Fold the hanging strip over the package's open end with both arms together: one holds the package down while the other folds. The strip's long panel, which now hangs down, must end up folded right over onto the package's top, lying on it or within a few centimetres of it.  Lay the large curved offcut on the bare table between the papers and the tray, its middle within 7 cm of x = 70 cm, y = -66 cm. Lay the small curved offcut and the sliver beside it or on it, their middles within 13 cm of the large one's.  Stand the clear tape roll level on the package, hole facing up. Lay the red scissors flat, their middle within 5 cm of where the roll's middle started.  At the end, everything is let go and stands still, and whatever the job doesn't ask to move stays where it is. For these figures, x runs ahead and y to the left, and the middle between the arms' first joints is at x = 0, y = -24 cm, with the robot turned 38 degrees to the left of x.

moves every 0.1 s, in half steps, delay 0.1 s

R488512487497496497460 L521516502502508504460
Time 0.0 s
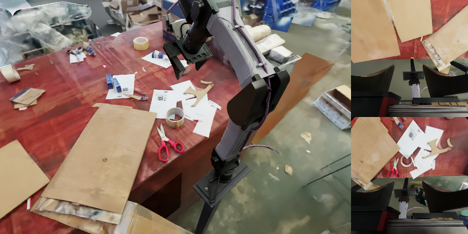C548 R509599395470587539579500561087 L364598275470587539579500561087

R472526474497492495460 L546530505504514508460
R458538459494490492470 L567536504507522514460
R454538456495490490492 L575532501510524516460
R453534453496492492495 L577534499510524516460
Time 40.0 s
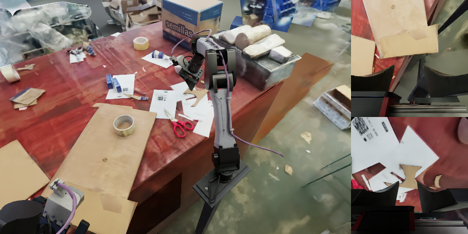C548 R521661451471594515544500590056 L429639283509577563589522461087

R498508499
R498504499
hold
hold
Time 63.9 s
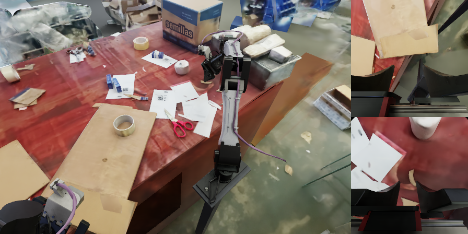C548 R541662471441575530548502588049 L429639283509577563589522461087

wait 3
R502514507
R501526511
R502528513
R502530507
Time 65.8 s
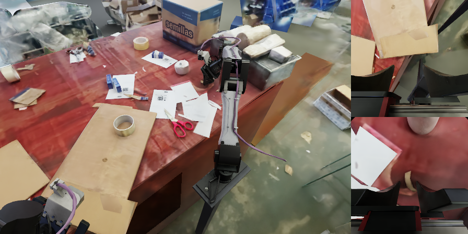C548 R541670473442575531548501588049 L429639283509577563589522461087

R500514494
R498512493
R501510493
R499510492
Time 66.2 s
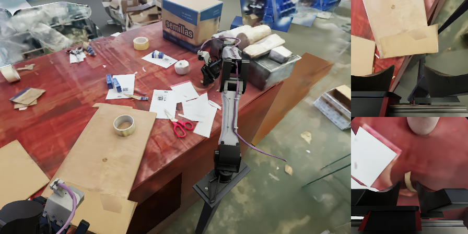C548 R541670474441574532548500588049 L429639283509577563589522461087

R501510493
R502510491
R501510493
R501510493
R501510493
R501510493494500498460
R501510493494500498460
R502510494497500497468
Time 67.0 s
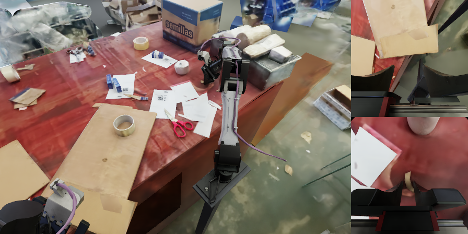C548 R541670474441574532548500588025 L429639283509577563589522461087

R503508497497500497483
R502510494497500497483
R503508497497500497483
R503508497
R501508498
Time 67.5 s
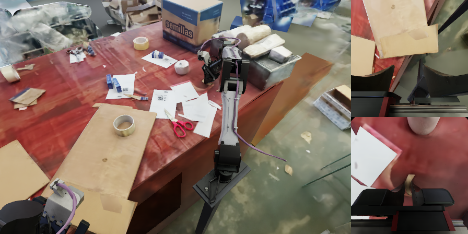C548 R541670474441574531548501588017 L429639283509577563589522461087

R503508500
R503508500
R502508501
R502508501
R502508501
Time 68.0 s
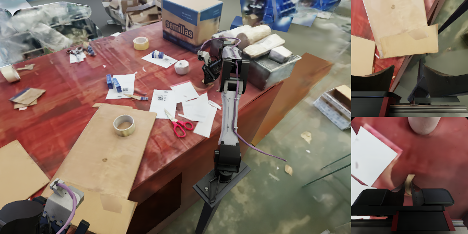C548 R541670473441574531548501588017 L429639283509577563589522461087

R503508500
R503508500
R502480491
R503454484
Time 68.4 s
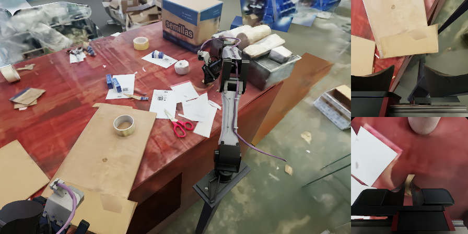C548 R541670473441574531548501588017 L429639283509577563589522461087

R502428479
R503402481505502497490
R504404498513502498490
R504406514520502498490
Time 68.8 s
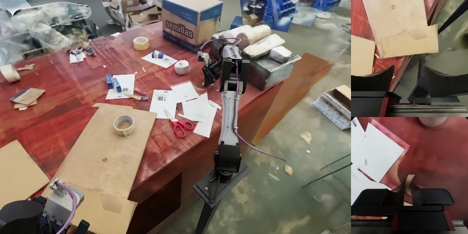C548 R541670467441577523548510587017 L429639283509577563589522461087

R502408520521500500490
R502408520523500501490
R521408515524504499490
R542410506526510501490
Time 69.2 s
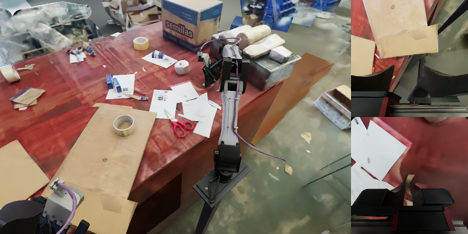C548 R541669466442578522548511587017 L429639283509577563589522461087

R556420490520514501490
R576438478514518502490
R584452474512520502490
R581456472510520501490
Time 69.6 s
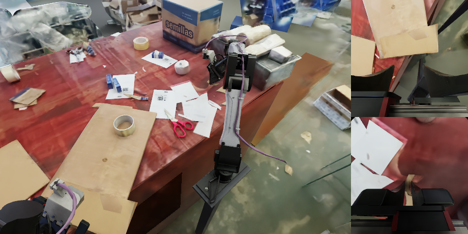C548 R549665464444577530553505585017 L429639283509577563589522461087

R576454472510518501490
R574448474513518500490
R571456478513516500490
R561464481513514500490
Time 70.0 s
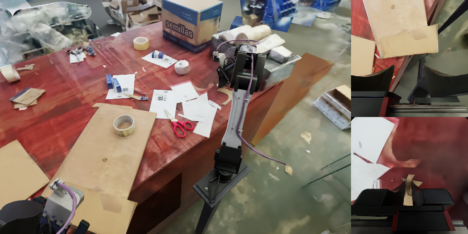C548 R560666459447578534561507579017 L429639283509577563589522461087

R546466486513510500490
R528474492513506500490
R516474500514502499490
R510474503514502499490
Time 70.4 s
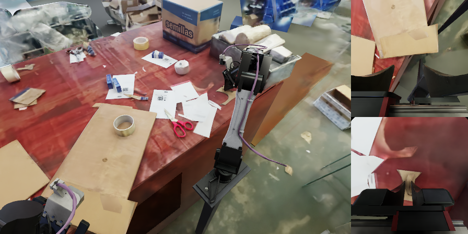C548 R567668456449578537565507576017 L429639283509577563589522461087

R509472505513500500490
R509474502511502499490
R509480502510502501490
R510486501510502501490
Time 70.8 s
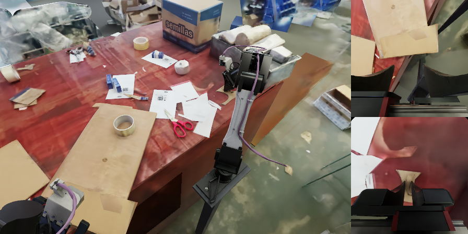C548 R567669456450577538565505576017 L429639283509577563589522461087

R508492499507500501490
R508492499507500501490
R508490499
R510490498
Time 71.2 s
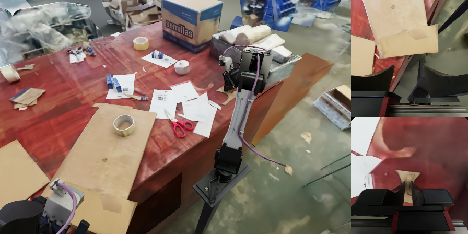C548 R567670457449577540565504576017 L429639283509577563589522461087

R510490498
R510490498
R510490498
R508490496
R508490496504502498519
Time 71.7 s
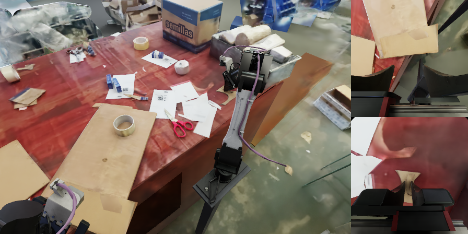C548 R567670457449576541565504576017 L429639283509577563589522461087

R507490498501502498519
R508492499501502498516
R509492502
R506492502
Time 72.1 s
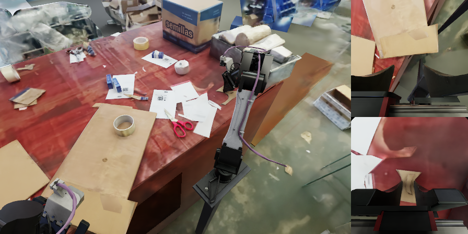C548 R567669456449575541565503576034 L429639283509577563589522461087

R503492503
R502494501
R500492503
R500492503
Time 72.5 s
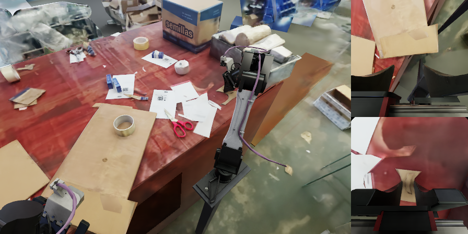C548 R568669456449576541566503575035 L429639283509577563589522461087

R500492503
R500492503
R500492503
R500492503
R497492503
R497492503
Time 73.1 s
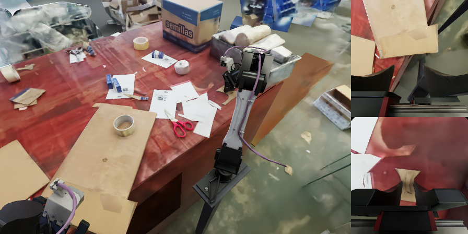C548 R568669456450576541566502575035 L429639283509577563589522461087

R497494503
R497496503
R497496503
R497498503
R497498503
R497498503
R499498502
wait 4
R499472502
R499444502
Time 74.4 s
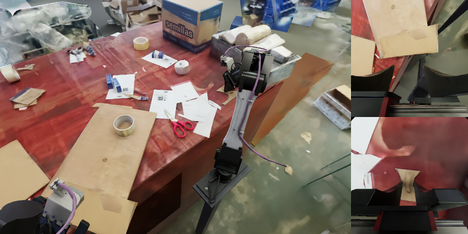C548 R568669456450576541566503575035 L429639283509577563589522461087

R490422505503498500514
R482410509505498497514
R455432504505496497508
R432460497503494497500
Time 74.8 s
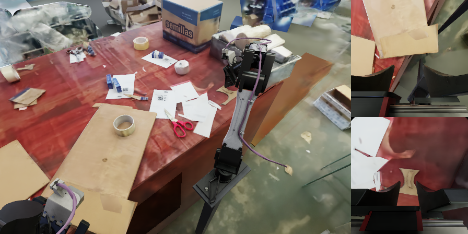C548 R567658456450576542566502575048 L429639283509577563589522461087

R407490489497492497500
R397514479490492499500
R403526473486494498500
R411526472485496496500
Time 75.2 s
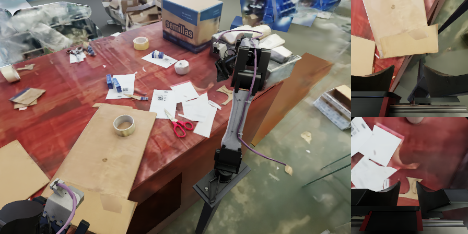C548 R554651456448574542561498579048 L429639283509577563589522461087

R413522473488498495500
R411518475490498494500
R411520472488498492500
R414520472488498492500
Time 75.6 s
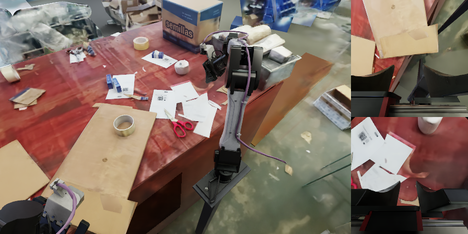C548 R539651454447575539558499581048 L429639283509577563589522461087

R414522472488498492500
R415522473490498494500
R418522473490498494500
R418524473488500492500
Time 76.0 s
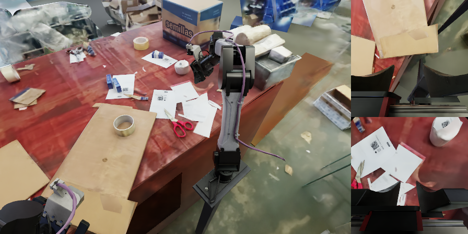C548 R526650452446576536555499584048 L429639283509577563589522461087

R418524473488500492500
R418522473489500491500
R418522473491498492500
R418522476492498491500
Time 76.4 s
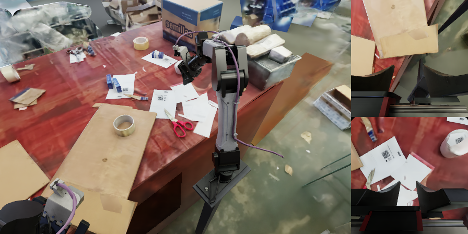C548 R512650450446577533551500586048 L429639283509577563589522461087

R419522478492498491500
R419522481494500492500
R418522488496500492500
R417522493496500492500
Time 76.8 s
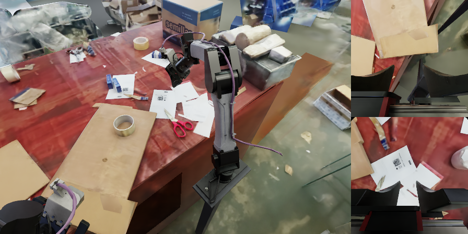C548 R496650445446579528547501588048 L429639283509577563589522461087

R416528494495500490500
R414540493492498491500
R417550490491498489500
R418554488489500488500
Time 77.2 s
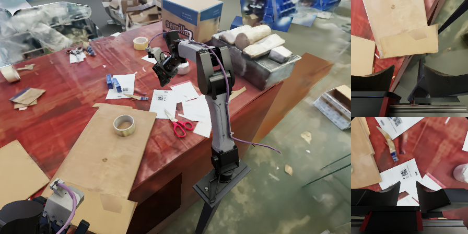C548 R483648444445578528544499590048 L429639283509577563589522461087

R419552487490500487500
R417550487492500488500
R417550487492498488500
R419552487492498488500
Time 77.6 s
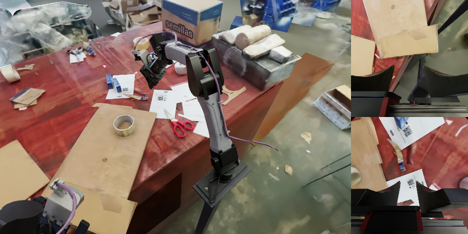C548 R468650442445580524540500592048 L429639283509577563589522461087

R447550492493502489500
R454550492495502488500
R457548495495502488500
R451548496496502489500
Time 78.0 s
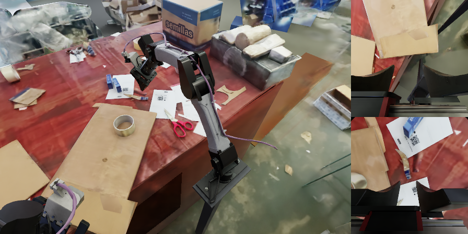C548 R459651440445581522538501592048 L429639283509577563589522461087

R461552490495500488500
R469552490493500489500
R474550494496502489500
R475548495496502489500
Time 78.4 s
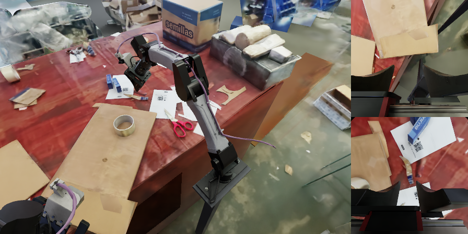C548 R452652440445581521537501593048 L429639283509577563589522461087

R477548493495502488500
R475550492493500489500
R477550493495502490500
R480552493496502489500
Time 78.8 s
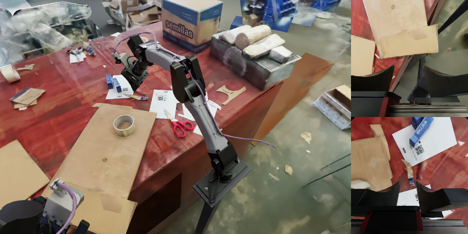C548 R448652439445581520536501593048 L429639283509577563589522461087

R482550493496502489500
R487550494496502489500
R492550494496502489500
R497550495496502489500
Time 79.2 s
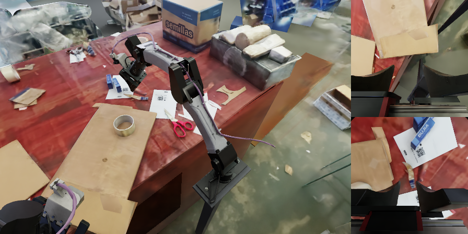C548 R446652439445581520536501593048 L429639283509577563589522461087

R497550495493502489500
R497550495493502489500
R497544495495502490500
R498526496498500493500
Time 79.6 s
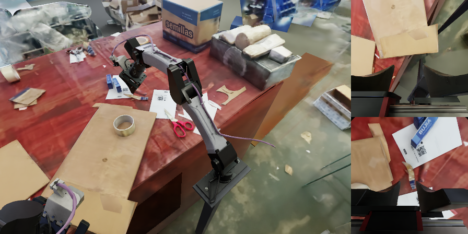C548 R446656439448583519536501593048 L429639283509577563589522461087

R498506499
hold
R500496503
hold
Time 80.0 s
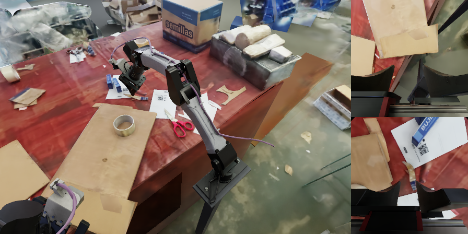C548 R446658438450584519537501593048 L429639283509577563589522461087

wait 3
R499524507500494500500
R500540513500490500500
R500544513499490502500
R498540512500488503500
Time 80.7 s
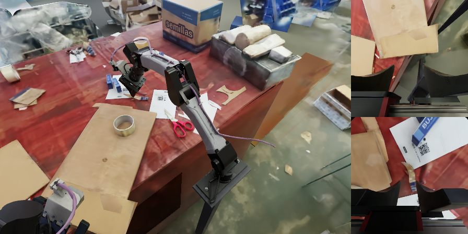C548 R446660439450585518536501593048 L429639283509577563589522461087

R497528510502488504500
R501524508502488504500
R505528507497490503500
R509530505496492502500
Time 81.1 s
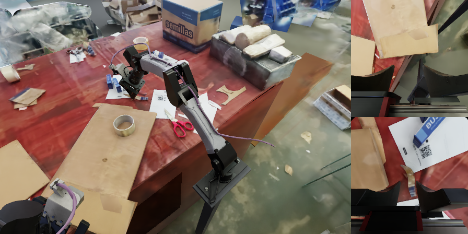C548 R444666440449584517531500595048 L429639283509577563589522461087

R509532505496494502500
R510526506
R510522506
R514526502
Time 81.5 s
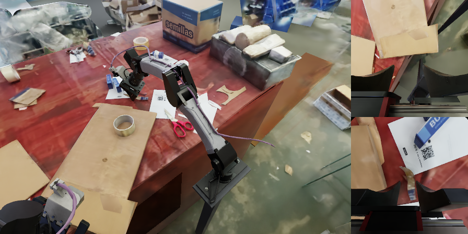C548 R443669441448584516528499596048 L429639283509577563589522461087

R517526499
R517522499
R517520499
R517520499
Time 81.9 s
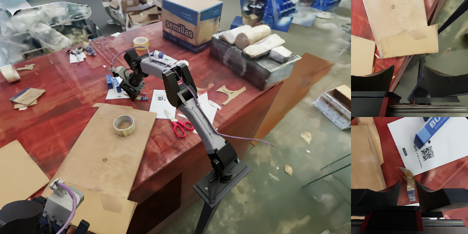C548 R443669441448584516528499596048 L429639283509577563589522461087

R517520499
R515520497
R513512500
R511510496
R511510496
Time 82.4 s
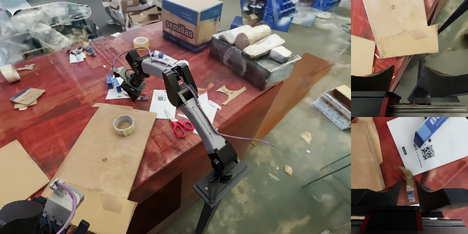C548 R444670441447583515527501596048 L429639283509577563589522461087

R510510498
R510510498
R510510498
R510510498
R510510498
R510510498498502496460
